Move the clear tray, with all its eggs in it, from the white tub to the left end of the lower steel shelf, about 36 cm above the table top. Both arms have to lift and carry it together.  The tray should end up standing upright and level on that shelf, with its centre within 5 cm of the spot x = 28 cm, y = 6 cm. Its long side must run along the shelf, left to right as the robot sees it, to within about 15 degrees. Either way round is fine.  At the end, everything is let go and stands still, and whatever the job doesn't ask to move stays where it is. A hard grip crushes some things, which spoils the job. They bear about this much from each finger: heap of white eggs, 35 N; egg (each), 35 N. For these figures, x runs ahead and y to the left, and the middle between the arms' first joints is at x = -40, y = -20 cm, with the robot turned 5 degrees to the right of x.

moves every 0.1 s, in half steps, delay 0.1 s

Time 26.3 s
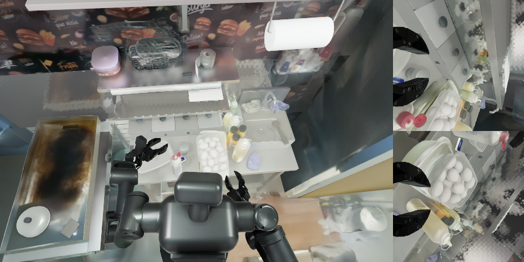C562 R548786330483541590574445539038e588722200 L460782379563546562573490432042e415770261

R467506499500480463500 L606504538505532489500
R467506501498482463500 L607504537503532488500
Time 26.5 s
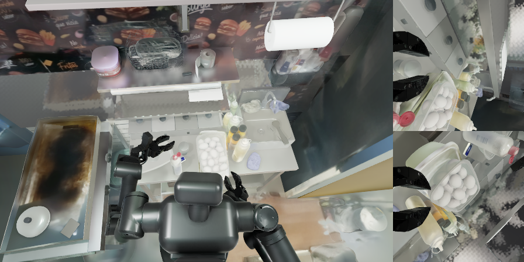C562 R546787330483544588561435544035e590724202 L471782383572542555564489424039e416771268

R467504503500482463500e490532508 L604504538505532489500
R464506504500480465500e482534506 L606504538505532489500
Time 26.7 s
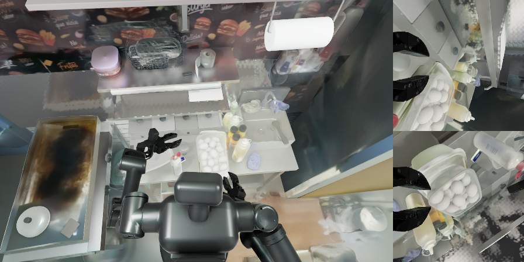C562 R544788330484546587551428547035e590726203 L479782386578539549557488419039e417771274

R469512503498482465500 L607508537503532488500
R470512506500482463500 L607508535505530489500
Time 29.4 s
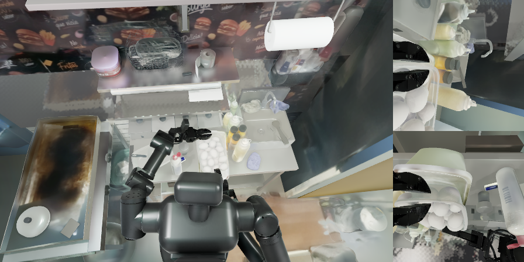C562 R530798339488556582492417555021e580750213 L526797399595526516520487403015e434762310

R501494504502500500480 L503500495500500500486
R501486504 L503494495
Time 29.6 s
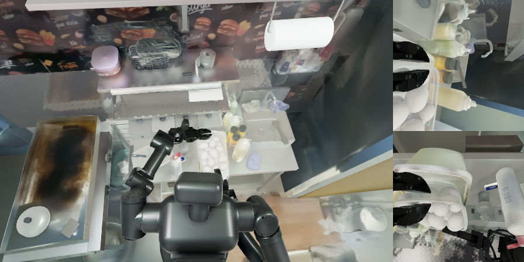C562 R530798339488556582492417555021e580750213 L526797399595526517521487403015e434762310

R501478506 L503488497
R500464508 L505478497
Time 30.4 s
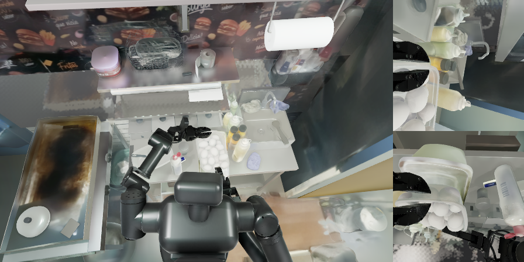C562 R531792339485557581490418556020e584749214 L524792399594527520524487404015e428761309

R502478511506500501490 L507488495
R500480510506500501490 L507488495
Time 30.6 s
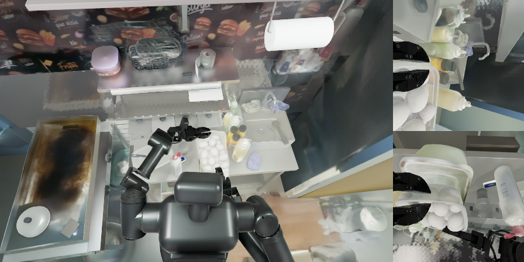C562 R531792339485557581490418556020e585749215 L524791399594527520524487404015e428761309

R500480510506500501490 L507488495
R500480510506500501490 L507488495
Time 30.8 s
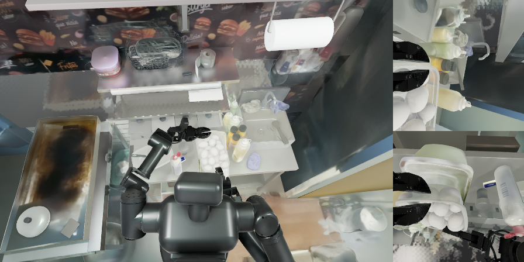C562 R531792339485557581490418556020e585749215 L524791399594527520524487404015e428761309

R500480510506500501490 L509488496
R500484510 L507490495
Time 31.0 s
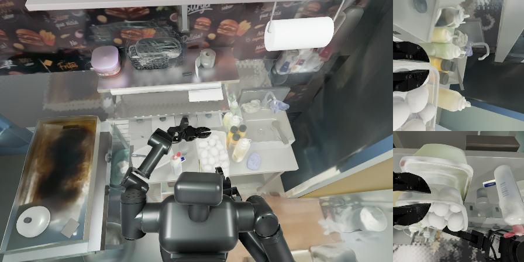C562 R531791339485557581490418556020e585749215 L524791399594527520524488404015e428761309

R500484510 L507492495
R500484508 L507492495
R500484508 L508492494
R500484508 L508492494
R500484508 L507492495
R500486508 L508492494
R500486508 L508492494
R500486508 L508492494
R500486508 L508492494
R500486508 L508492494
R501480513508494500490 L497484497501496496490
R502474517508488500490 L486476499503490497490
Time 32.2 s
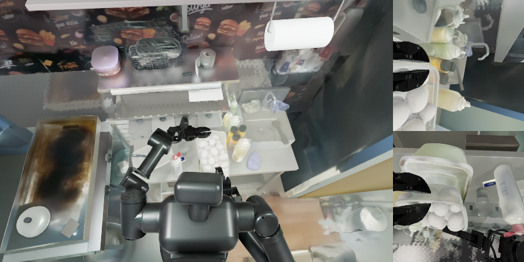C562 R531791339484556581489417555020e586749215 L524791399594527521525488404015e427761308

R505464524510480500490 L471462500507482497490
R504458528513476499490 L463452500509476498490
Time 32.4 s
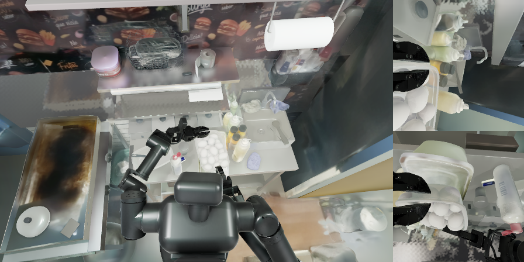C562 R531789341478555581486416553020e593747219 L520788400592527529533490406015e423763304

R504452528513472497490 L456444496507474495490
R502450527513470499490 L453444491507474495490
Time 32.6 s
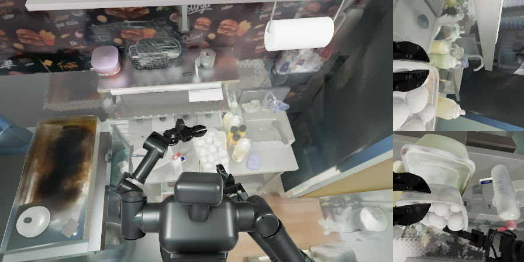C562 R532786343470553580481415549020e602744224 L514784401588526540543492410015e419764299

R501456523511476498490 L465452490507482495490
R499448522511474498490 L458446484505478497490
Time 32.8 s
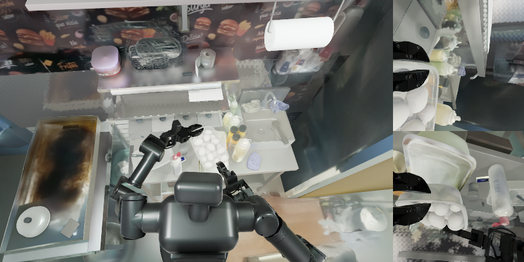C562 R532783345463551578476414545020e610740229 L509779401585524548550494414015e416765294

R496438526510466500490 L441438478505470497490
R489424528511462496490 L430422472507468495490
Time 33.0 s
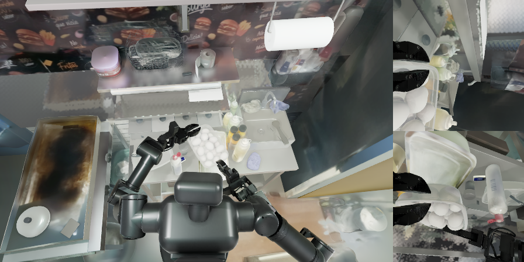C562 R531778346453550573472413541020e618734236 L502774400578523558560495420015e413766288

R484422527509464496490e544460559 L429424468505468495490
R473418527507466495490e529478560 L427424467503470497490
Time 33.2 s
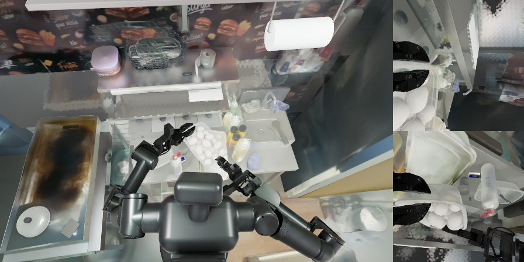C562 R530773348446549569468413538020e622730241 L496769398572522565568495427015e410767283

R469416528507468495490 L426424467501472496490
R459414528509472496490 L423422470501476494490
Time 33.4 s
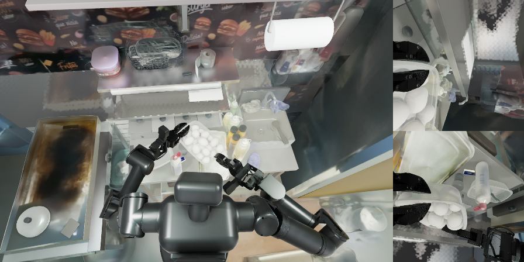C562 R527766349439550561463413533019e626727248 L487762395564522574576495436015e409767276

R451418526507476497490 L422426472501478496490e505506460
R440420527505478497490 L421428478501482496490e510508474
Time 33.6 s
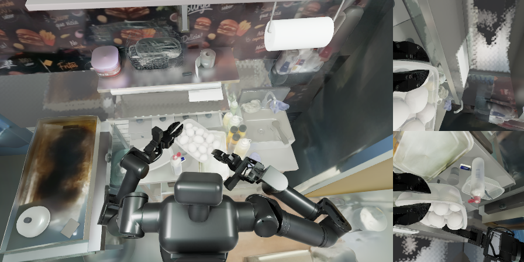C562 R522759351434550556459414529019e629722259 L478756393557522579582494443015e408767272

R434420528505480497490 L420426484503484495490
R434426530508484494490e462248649 L423428487503488497490
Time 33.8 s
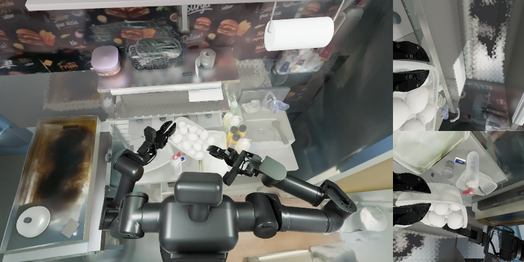C562 R514749353428550549458413527020e630700278 L466748391550521584587492451015e409768269

R423432534508484494490e436326621 L415432493502488498490
R427442535507486497490 L426438502503492497490
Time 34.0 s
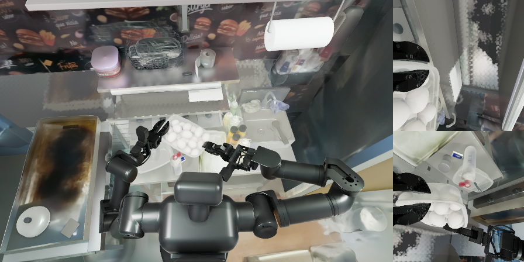C562 R506744355427552545454415524019e626680290 L457743390545522586589492455015e408767270

R435450532506490499490 L439448507503494497490
R440458531504494499490 L445456508502496498490
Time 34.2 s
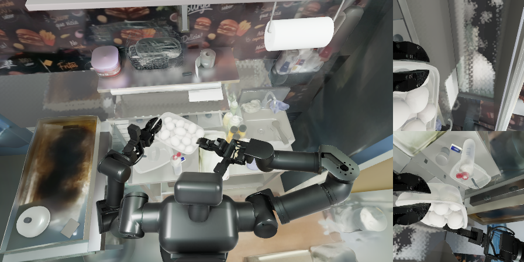C562 R500740358426552543453415522019e620672298 L449738391543522588590491458015e407766272

R460468522506496501490 L470468504
R459470526506496501490 L470472507502500498490
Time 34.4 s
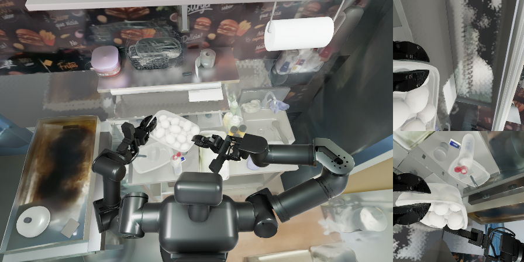C562 R496737360426552542452415520019e616669302 L444735392541521589591492460015e405765273

R444470530502496502490 L454476514500500498490
R432462538505494503490 L442466520504498499490
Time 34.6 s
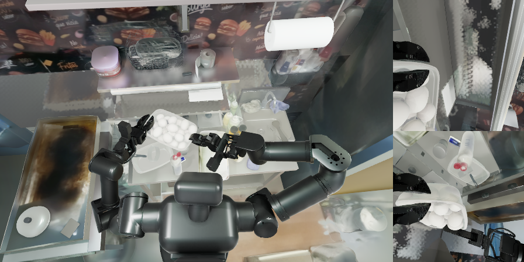C562 R491736362426553541451415521019e612666306 L439734393540522589591491461015e403764274

R457472525505496503490 L469476511
R457476527 L468482513502500498490
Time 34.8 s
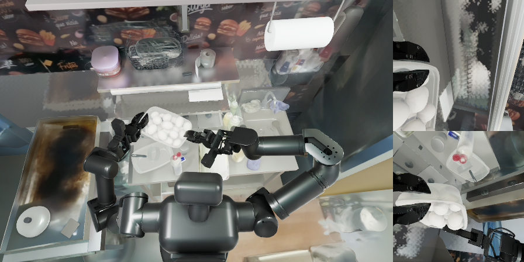C562 R486734364425552540451415519019e607664310 L434732395539521590592491462015e401763275

R441476536502498500490 L454484522
R430470546 L440476529502498498490
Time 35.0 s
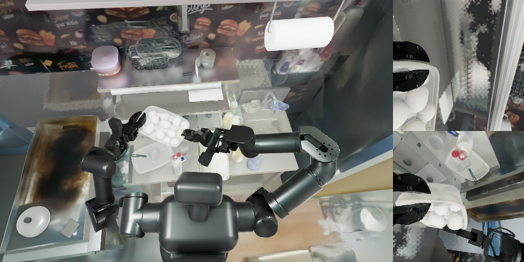C562 R481734366425553539450416520018e603663313 L429732397539521590592490462015e399761276

R456476533 L467482517
R456482533503498503490 L471488520
